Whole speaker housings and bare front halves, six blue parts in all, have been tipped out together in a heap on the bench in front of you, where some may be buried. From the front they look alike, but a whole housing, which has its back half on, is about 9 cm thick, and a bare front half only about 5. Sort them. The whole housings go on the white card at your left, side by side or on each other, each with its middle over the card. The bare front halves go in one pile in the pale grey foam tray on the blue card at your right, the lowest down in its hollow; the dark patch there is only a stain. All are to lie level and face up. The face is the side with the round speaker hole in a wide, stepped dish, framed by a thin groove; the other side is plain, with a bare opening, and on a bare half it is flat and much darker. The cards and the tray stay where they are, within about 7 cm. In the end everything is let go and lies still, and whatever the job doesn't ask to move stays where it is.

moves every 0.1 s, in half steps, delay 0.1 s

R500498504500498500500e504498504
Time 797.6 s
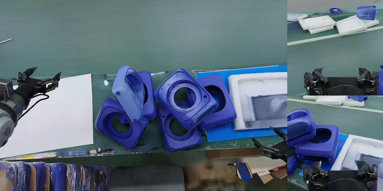C572 R615725287467559574591498542088e617693145 L416687334515559579598502480088e383625189

R495492516502494496500e515496513
R491484532506486492500e531490527
R484476547509480488500e544484544
R477468559509476486500e555478560
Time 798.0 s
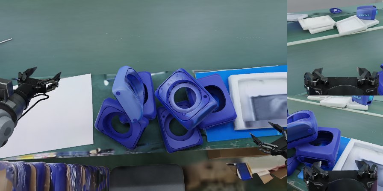C572 R613722292464558573587493548088e622692150 L416687334515559579598502480088e383625189

R465462571513470483500e563472577
R454458580515464481500e566468591
R438454585515458481500e565464609
R424450589517456481500e561460623
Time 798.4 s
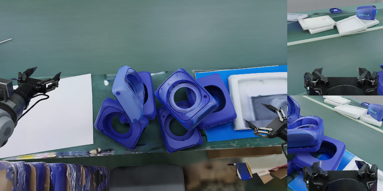C572 R603714307454556569571477566088e634686166 L416687334515559579598502480088e383625189

R408450588519454479500e552456632
R392452583519450479500e542452642
R376452579519446481500e527450651
R367456570519446481500e513450655
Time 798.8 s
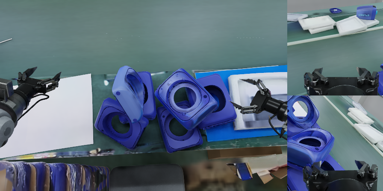C572 R582703325439555557539458582088e644677194 L416687334515559579598502480088e383625189

R357462558519448481500e497452652
R350466543519448483500e481454649
R348470531517448485500e468456643
R353476520517450487500e458458634
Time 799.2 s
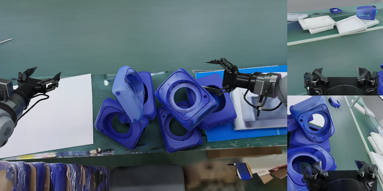C572 R550695335427557538499444583088e643667225 L416687334515559579598502480088e383625189

R357482510517454489500e451464620
R370488500513458489500e445468608
R382490493510462490500e444474594
R400494490510466492500e449480576
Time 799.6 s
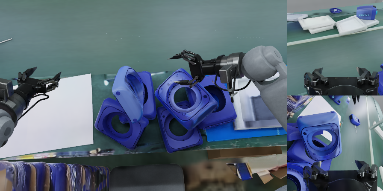C572 R521691336422560519468437570088e633659249 L416687334515559579598502480088e383625189

R420498488508474494500e455484558
R442498491506482496500e466488541
R468500495504490498500e481494523
R490500500e492498510
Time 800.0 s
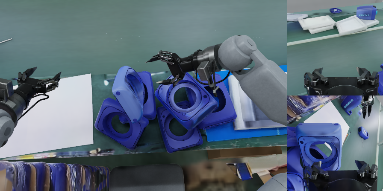C572 R506690333422562508454434560088e625656260 L416687334515559579598502480088e383625189

hold
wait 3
R476520505496500500486
R454538510494500502486
R456542508492498502490
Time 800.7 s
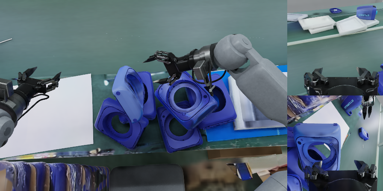C572 R502692334422562507454435560080e622656263 L416687334515559579598502480088e383625189

R460540506
R450540508
R456540502
R456540500
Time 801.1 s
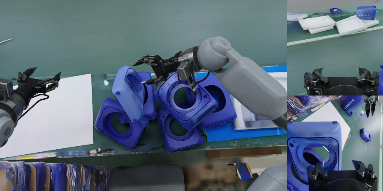C572 R492700335421561505454436561074e617658269 L416687334515559579598502480088e383625189

R456540504
R456540500
R478522501
R484516501
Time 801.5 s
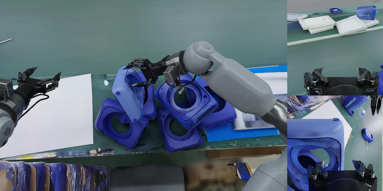C572 R483707335421562505454436561074e612660274 L416687334515559579598502480088e383625189

R480518503
R478522501
R484518501
R488514503
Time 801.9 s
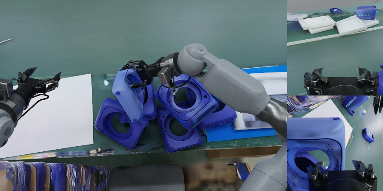C572 R479710335421562505454436561074e609661276 L416687334515559579598502480088e383625189

R490512502
R492510502
R494508502
R494508502
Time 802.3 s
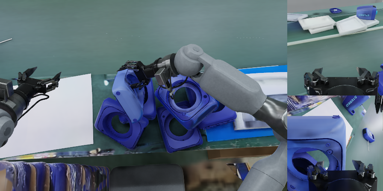C572 R477712336421562505454436561074e608662277 L416687334515559579598502480088e383625189

R494510502
R494510502
R498506502500502500460
R500504502500502500460
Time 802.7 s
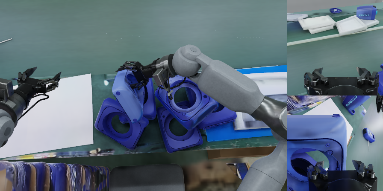C572 R476713336421561505454436561069e607662278 L416687334515559579598502480088e383625189

R502504500500500500460
R502502500500500500460
R502500500500500500467
R502500500500502500466
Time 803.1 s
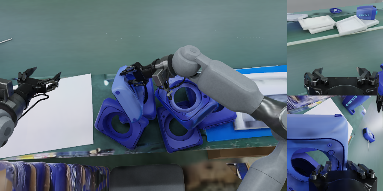C572 R476713336421561505454436561034e607662278 L416687334515559579598502480088e383625189

R502500502500502500466
hold
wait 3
R500480500
R500460500
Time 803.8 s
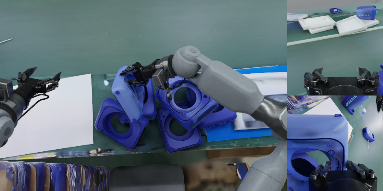C572 R476713336421562505454436562034e607662277 L416687334515559579598502480088e384624189

R500434502 Le518472501
R498422504 Le524466501
R498422504 L496504498
R504424502500500500490
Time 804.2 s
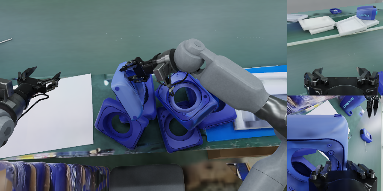C572 R476702336422562505454437562034e607658277 L416686334514559579598502480088e386621189

R510422500500502498490
R510438502 Le522470503
R528454501500504494490 Le524468503
R552468502499508488490
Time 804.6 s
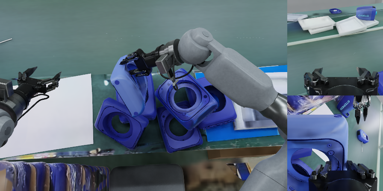C572 R479690336423564506453438563034e608652275 L416686334515559579598502480088e387619189

R562468507501510488490
R564480503499510488490
R566486501497510486490 L516504499500508502486
R566486503499510486490 L530506495502516506486e512484507
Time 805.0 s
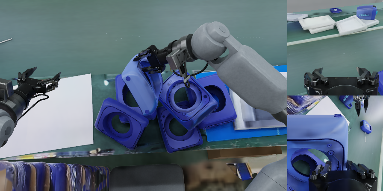C572 R492686337430571510452444568034e612648271 L417687334515560579598502479086e388618189

R566484505499510486490 L536508494502520506490e510486506
R568486503499510486490 L536512492500520508500
R566484505499510488490 L538512494500520508500
R566484505499510488490 L544510494502522508500
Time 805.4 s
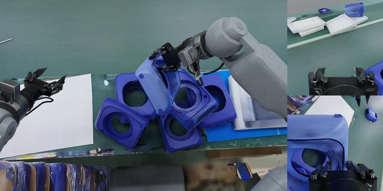C572 R507684338439578513452450572034e615644266 L423689333523560577594507466074e389616191

R566486505499510486490 L546510492502524508500
R568484505499510486490e509466472 L546512490502524506500
R568484505499510486490e507462472 L546510492502524506500
R570484505499510486490 L546512492500524508500
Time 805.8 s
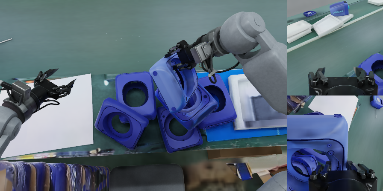C572 R521682339449584516452457576034e618640261 L432691331532561573586513451074e389617193

R568486505499510486490 L546510494502524508500
R568486505499512486490 L544510494502524508500
R566488505499512486490e501464474 L544510492500524508500
R568490505499510486490e499460472 L544510494502522508500
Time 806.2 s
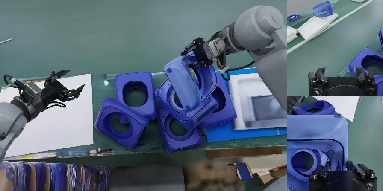C572 R535680339459590518454463581034e619636257 L442694330541562567576518437074e389616197

R570496505499510486490 L544510496502522508500
R566498505499510486490 L544512492502524508500
R568502505497510486490e497470478 L544510494502524508500
R568504505497510486490e493464476 L544510492500524508500
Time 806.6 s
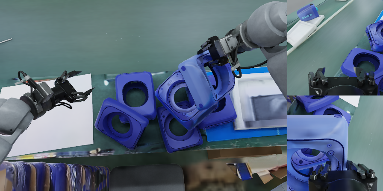C572 R550680340470594519456469584034e620631252 L450696328548564560563523426074e390615202

R568508505499510484490 L544510492502524508500
R566512503499510486490 L544510494502524508500
R564516503499510486490 L544512492500524508500
R566518503499510486490e491470480 L544510494502524510500
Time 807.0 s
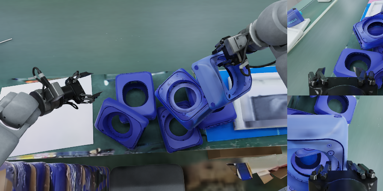C572 R564683341482597519459475588034e619626249 L459698326554567552548526416074e392613208

R562522503497510488490e487464477 L544512492502524510500
R566524503499510486490 L546512492502524508500
R562528505499510486490 L544512492500524508500
R558530503499508488490e490480490 L544512492500524508500
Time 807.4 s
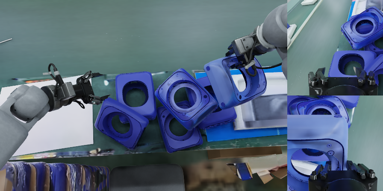C572 R578688342493598518464481591034e618622246 L468701325557570543532530410074e396610215

R556534502499508488490e484474489 L544512494502524508500
R558536501497508486490 L544514492502526508500
R554536502497508486490 L546512490502526508500
R554538502499508488490 L546512492500524508500
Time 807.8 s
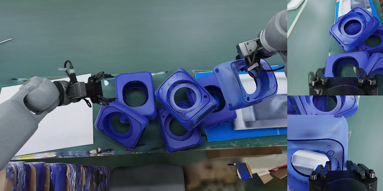C572 R590696342503599517468485594034e617620245 L477703323560572534514532406074e400609223

R556538502499508488490e482480501 L546512492500524510500
R556540500497508488490e476476503 L544512492502524510500
R558536501497508486490 L546512492502524508500
R556534504499508488490 L544512490500524508500
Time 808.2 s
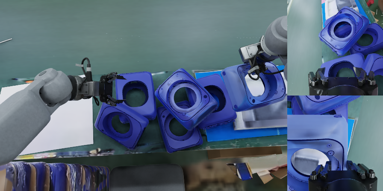C572 R602704343512598514473489596034e615618245 L485705322560576524496533406074e406607230

R556540504499510488490 L544512490500526508500
R558540505499510488490e479492515 L546512492502526508500
R558540503497508488490e477490517 L546514492502524508500
R558536501497508486490 L546514490502524508500
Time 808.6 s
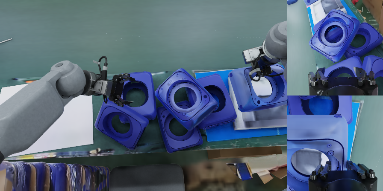C572 R614712344521597512478492597034e613618248 L494708320559579514478533408074e413606238

R558536503499508486490 L544512492502524508500
R556538502499508486490 L544512492500526510500
R556538504497508488490 L546512492500526510500
R556538504497508488490 L546512492502524508500
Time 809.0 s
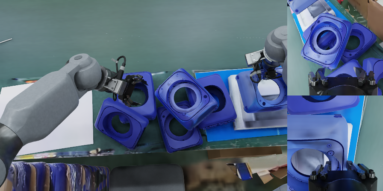C572 R626720344531595509484496599034e611620252 L503710318556583505461531414074e421606245

R558536507499508486490e483510529 L546514490502524508500
R556536504499508486490e483512529 L546514490502526508500
R552542502499508488490 L546512490502526508500e530516537
R550546502498508490490 L544512492500524508500e524522537
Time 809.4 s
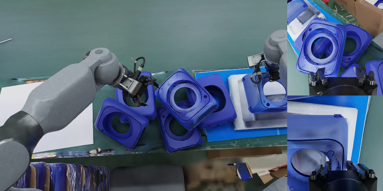C572 R637728345539592506489498599034e609623257 L511713317551586497445530422074e429606251

R528528501498504494490 L530508493500514504500
R518528503498502496490 L526506495500512504500
R516532507500502496490 L524508493500514504500
R514536503 L528508493500516504500e507520526
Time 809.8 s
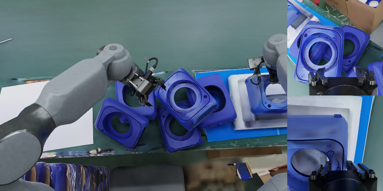C572 R644736345543590503493500600034e609627261 L517714316547588492436528428074e432609256

R510522502500502496490 L518506495500510504500e493522522
R506518502 L520502495500508500500
R502518502 L516502493500508502500
R500516502 L514506495500508502500
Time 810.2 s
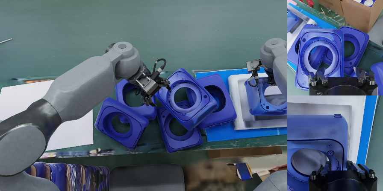C572 R646741345545589502494500600034e609630264 L520715315545589489431527433074e433612260

R498514504 L512504495500508502500e495518516
R498510504 L508504494500506502500e489522518
R500508502 L512502495
R500508504 L510502494500504502500
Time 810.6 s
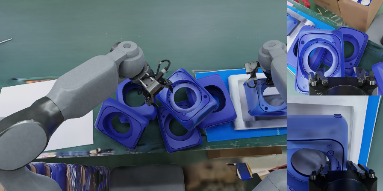C572 R646744345545589502494500600034e609632265 L522716315543589488428526436074e433615262

R500510502 L508502496500506502500
R500510502 L510502496500506502500e495518516
R498506502 L506504496e491518514
L508502494
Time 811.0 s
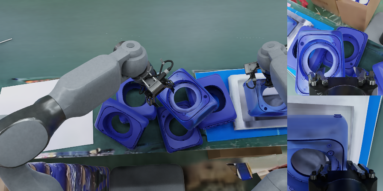C572 R646746345545589502494500600034e609632265 L523716315542590487426525438074e433616263

L504500496
L502502496
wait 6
R500504500
R500508500500498504490
R500510500
R502510500498500504490
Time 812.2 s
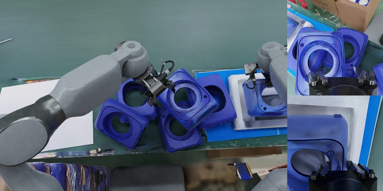C572 R646747345544590503493500600034e609633265 L524716314542590487426525438074e432617264

R500512500498500504490
R502508500
R502508500
R500508500
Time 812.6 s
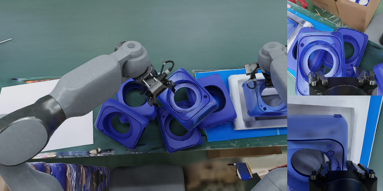C572 R646749345542591502493501600034e610634266 L524716314542590487426525438074e432617264

R500510498
R500510498
R500512498
R500512498
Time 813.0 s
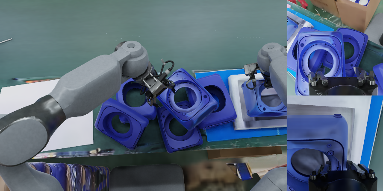C572 R646751345542591502493501600034e610635266 L524716314542590487426525438074e432617264

R500512498
R502508500
R502508500
R502508500
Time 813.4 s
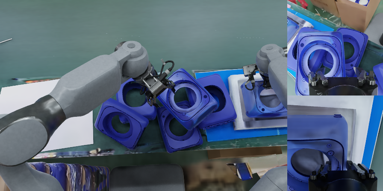C572 R646753345542591502493501600034e610636267 L524716314542590487426525438074e432617264

R500510498
R500510498
R500512498
R500512498
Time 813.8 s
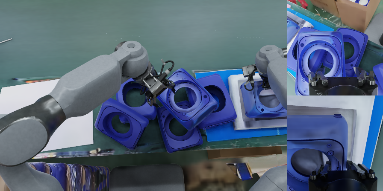C572 R646754345542591502493501600034e610637268 L524716314542590487426525438074e432617264

R502508498
R502508500
R502510500
R500508498
